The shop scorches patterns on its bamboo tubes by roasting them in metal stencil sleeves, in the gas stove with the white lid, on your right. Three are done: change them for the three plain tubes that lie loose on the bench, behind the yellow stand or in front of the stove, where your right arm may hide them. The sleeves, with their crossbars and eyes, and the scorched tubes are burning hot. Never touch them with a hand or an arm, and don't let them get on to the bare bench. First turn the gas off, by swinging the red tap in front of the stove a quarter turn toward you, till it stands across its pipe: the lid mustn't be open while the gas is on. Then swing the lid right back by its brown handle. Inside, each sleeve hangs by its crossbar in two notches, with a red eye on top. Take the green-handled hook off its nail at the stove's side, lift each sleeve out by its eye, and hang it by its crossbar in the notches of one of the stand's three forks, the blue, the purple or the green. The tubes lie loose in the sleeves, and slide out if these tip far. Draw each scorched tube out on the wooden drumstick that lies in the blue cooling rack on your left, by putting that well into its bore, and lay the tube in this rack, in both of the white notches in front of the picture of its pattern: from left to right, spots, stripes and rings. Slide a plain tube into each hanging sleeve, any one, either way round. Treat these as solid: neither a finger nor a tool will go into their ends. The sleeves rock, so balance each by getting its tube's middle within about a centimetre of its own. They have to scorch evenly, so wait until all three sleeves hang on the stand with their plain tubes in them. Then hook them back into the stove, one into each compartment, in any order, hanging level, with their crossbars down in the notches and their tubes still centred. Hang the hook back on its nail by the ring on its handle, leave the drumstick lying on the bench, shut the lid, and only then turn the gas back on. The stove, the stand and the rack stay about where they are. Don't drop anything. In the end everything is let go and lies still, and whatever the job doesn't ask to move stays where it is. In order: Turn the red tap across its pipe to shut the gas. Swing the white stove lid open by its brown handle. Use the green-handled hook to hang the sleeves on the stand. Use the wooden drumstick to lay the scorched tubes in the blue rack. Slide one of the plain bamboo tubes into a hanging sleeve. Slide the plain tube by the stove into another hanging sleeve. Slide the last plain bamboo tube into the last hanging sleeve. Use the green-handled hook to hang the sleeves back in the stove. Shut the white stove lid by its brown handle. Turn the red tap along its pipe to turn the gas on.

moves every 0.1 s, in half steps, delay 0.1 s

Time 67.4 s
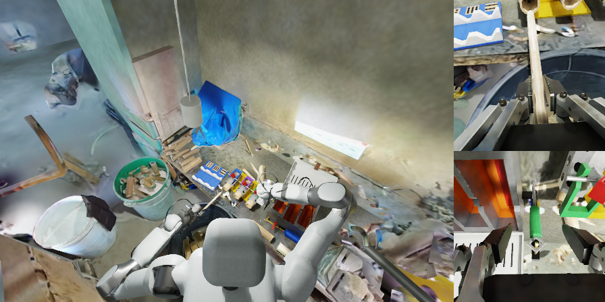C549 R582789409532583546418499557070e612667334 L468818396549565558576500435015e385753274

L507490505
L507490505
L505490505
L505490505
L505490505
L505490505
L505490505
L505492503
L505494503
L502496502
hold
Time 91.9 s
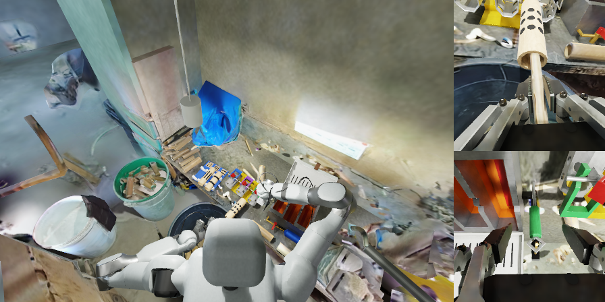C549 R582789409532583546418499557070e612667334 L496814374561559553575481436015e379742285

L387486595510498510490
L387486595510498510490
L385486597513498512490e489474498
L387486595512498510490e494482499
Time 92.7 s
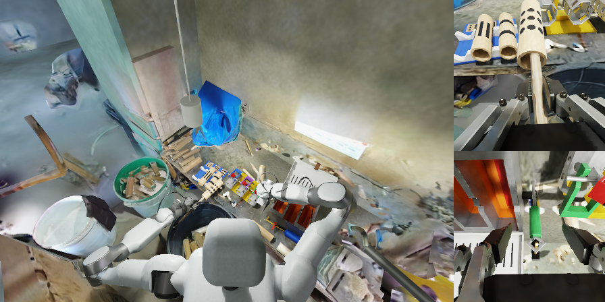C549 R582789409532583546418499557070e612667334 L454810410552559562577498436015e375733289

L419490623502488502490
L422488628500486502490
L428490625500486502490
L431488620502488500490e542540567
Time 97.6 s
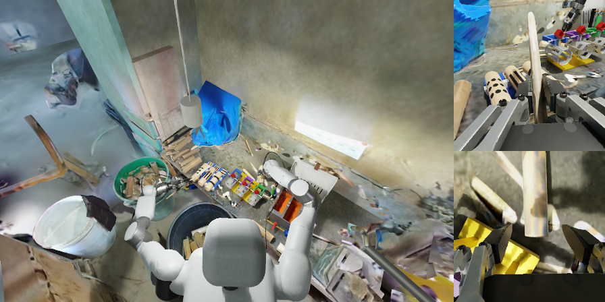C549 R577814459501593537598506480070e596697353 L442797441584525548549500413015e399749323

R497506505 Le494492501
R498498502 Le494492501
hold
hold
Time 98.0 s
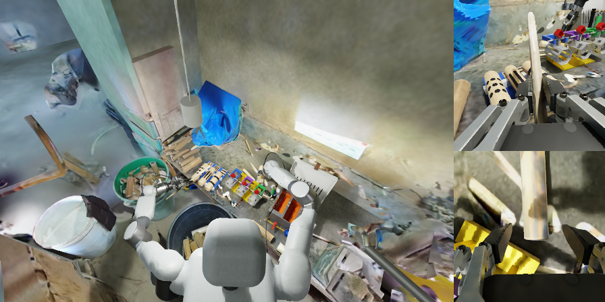C549 R577815459501593537598507479070e597700353 L443798441584525548549499413015e399749323

L498496502
hold
hold
hold
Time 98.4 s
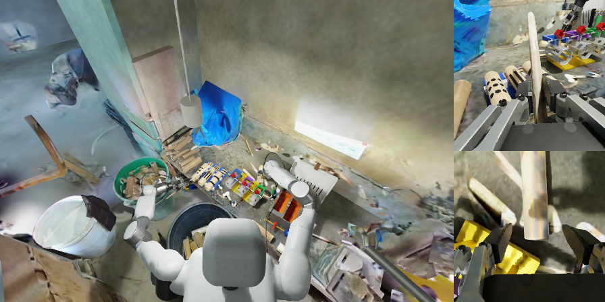C549 R577815459501593537598507479070e596701353 L442797441584525548549500413015e399749323

hold
R499524496
R498550492500502498500
R498578488
R498590488e490574500
R505574493e493568497
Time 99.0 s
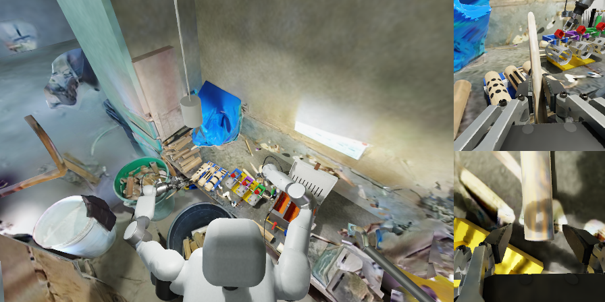C549 R576827458502593537598506480070e595707353 L442797441584525548549500413015e399749323

R501554496
R501522504500502502460
R502508502500502500460
R502500502500502500460
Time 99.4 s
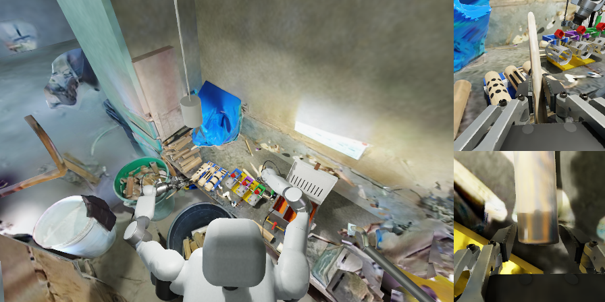C549 R576834457502593536597506478046e593715353 L442797441584525548549500413015e399749323

R500500500500500500460
R500500500500500500460
R500500502500500500460
hold
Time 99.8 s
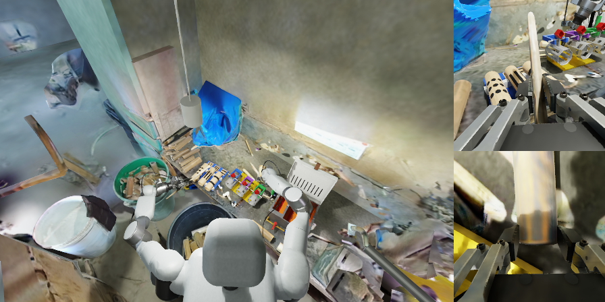C549 R576834457502593536597506478046e593714353 L442797441584525548549500413015e399749323

hold
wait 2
R502476500
R502454500
R503404504
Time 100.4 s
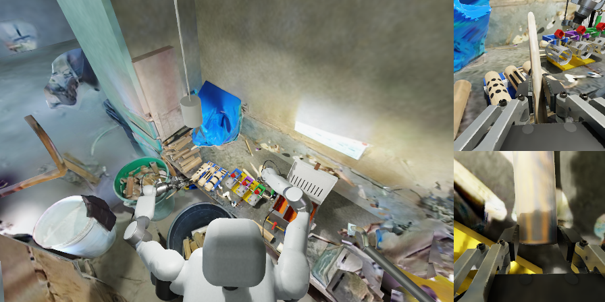C549 R576830457502593536597506478046e595711353 L442797441584525548549500413015e399749323

R499370504500500498490
R484352510501506496490e536438485
R469354510501512496490e522454487
R435368503500518500490
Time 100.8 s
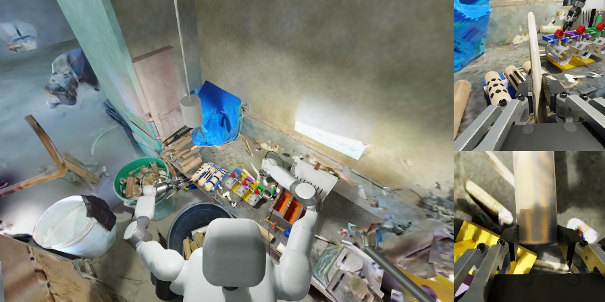C549 R576804457508594534596502472046e600700351 L442797441584525548549500413015e399749323

R423374504502524500490
R396408479505522505490e493498504
R383440457508520509490e510526498
R367482431506516517490
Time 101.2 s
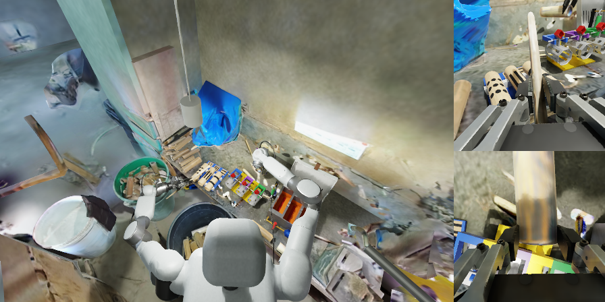C549 R559784454514593535589505454046e599696351 L442797441584525548549500413015e399749323

R364496424508512519490
R373502420507510515490e506556499
R375504418507510515490e495570503
R365506418506510519490
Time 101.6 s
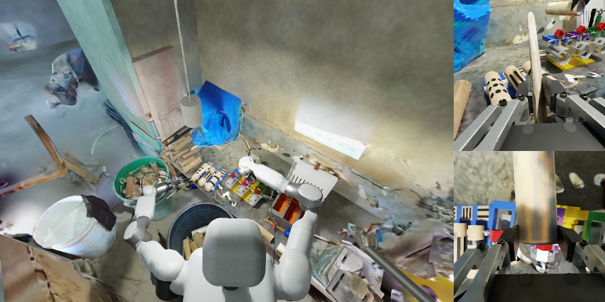C549 R534784439507591540581518445046e599704352 L442797441584525548549500413015e399749323

R369502419507508515490
R374502422506506511490e455538518
R376506421506506509490e443540520
R373510420504506509490
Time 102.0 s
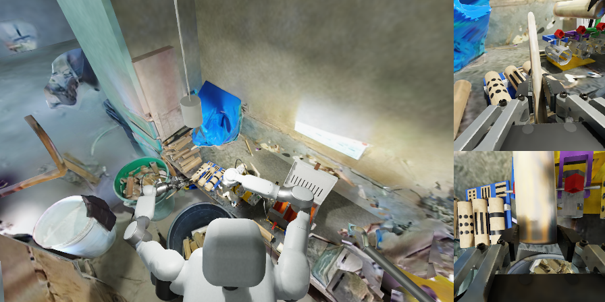C549 R508784424503589545575528440046e590711355 L442797441584525548549500413015e399749323

R376510421504502507490
R392538432505502505490
R404566440503504505490
R437608460
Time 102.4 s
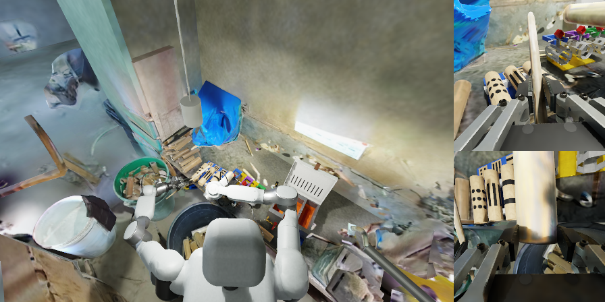C549 R485791410499588548571534439046e576719357 L442797441584525548549500413015e399749323

R464630485500502500490
R489634494500506498490
R491620494e471594469
R503580504e488574472
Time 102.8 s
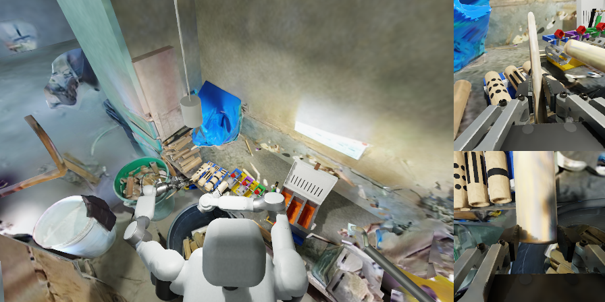C549 R479815409500587550571535439046e567731355 L442797441584525548549500413015e399749323

R511552506
R507516513
R506504507
hold
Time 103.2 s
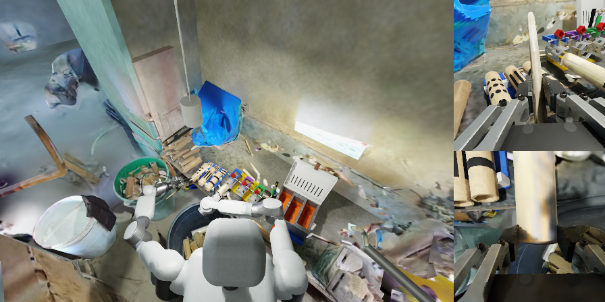C549 R480822409500588548570534437046e567739352 L442797441584525548549500413015e399749323

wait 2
R504498499500504500490
R506498499498506500490
R509498506
R513496516
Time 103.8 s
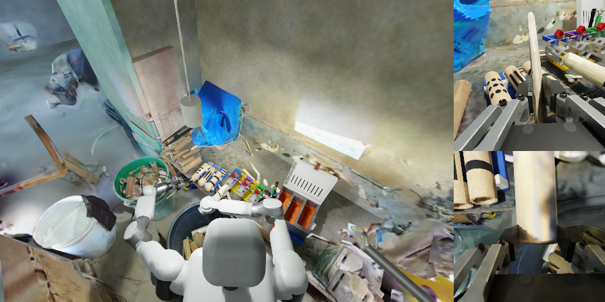C549 R481821410501588547569534436046e567739352 L442797441584525548549500413015e399749323

R519496521e513514491
R519496523e513516491
R518494517
R521482520
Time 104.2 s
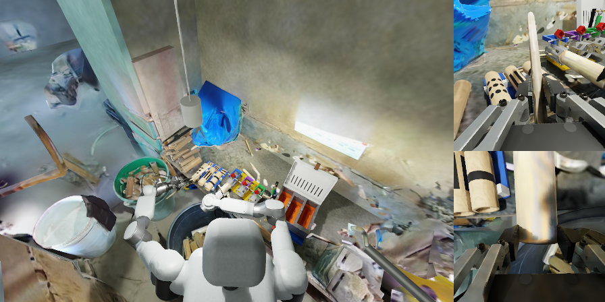C549 R484820414501588547569534435046e569740351 L442797441584525548549500413015e399749323

R511484514
R501492506
hold
hold
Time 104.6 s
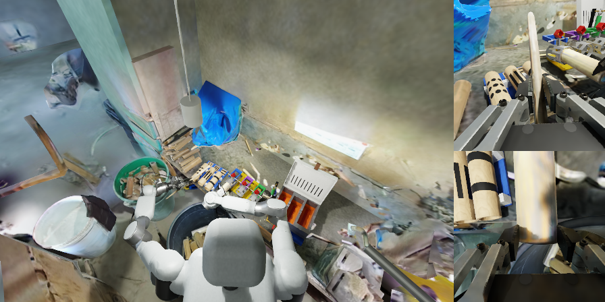C549 R486819416501588547568534435046e571740352 L442797441584525548549500413015e399749323

hold
R508500511
R521500524
R540500545
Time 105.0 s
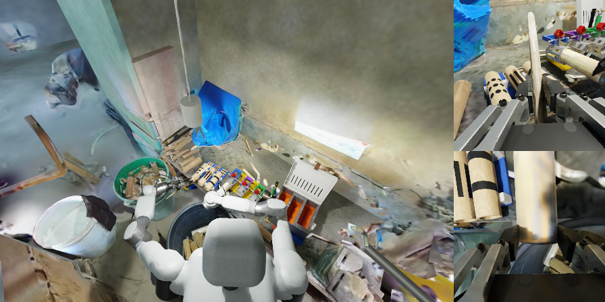C549 R487819417501588547569534436046e572739351 L442797441584525548549500413015e399749323

R551500557
R553498561
R553498561
R551498559e519502494
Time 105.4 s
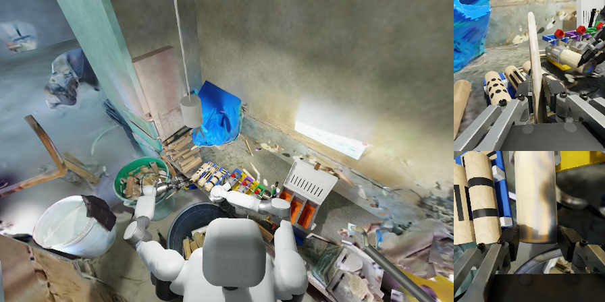C549 R496819428501588547569534436046e576739351 L442797441584525548549500413015e399749323

R553498559e517502494
R544502544
R531504530
R513510516
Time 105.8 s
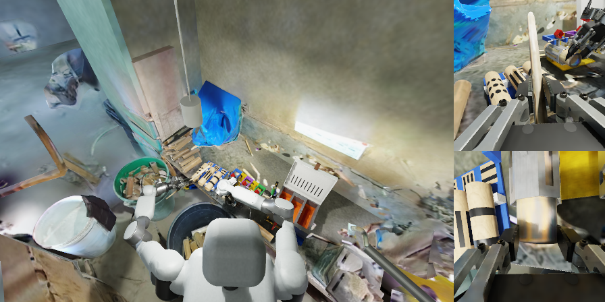C549 R504819437501588547569534436046e578739351 L442797441584525548549500413015e399749323

R507516507
R502514500
R500506498
hold
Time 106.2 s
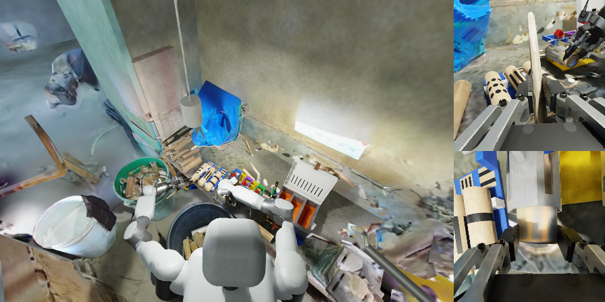C549 R505821438501588547568534435046e578739350 L442797441584525548549500413015e399749323

hold
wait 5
R500502498500500500519
R500502498500500500519
R500502498500500500516
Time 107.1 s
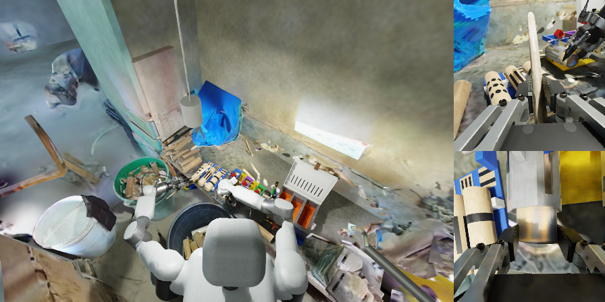C549 R505821438501588547568534435059e578739350 L442797441584525548549500413015e399749323

R500500500500500500505
hold
hold
hold
